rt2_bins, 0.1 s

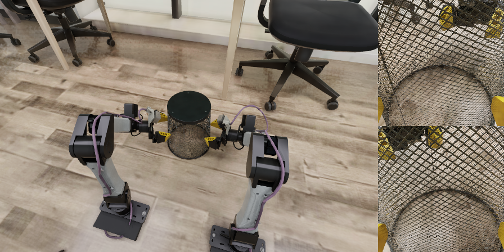R 397 -40 131, 10 97 -20, 99 -11 -4, 94. L 365 162 141, 40 -89 -23, -91 -42 1, 94. Camera -124 -79 810, 61 17 -78, 26 -96 0

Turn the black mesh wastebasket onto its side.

0 128 128 128 128 129 128 0 128 128 128 127 129 128 0
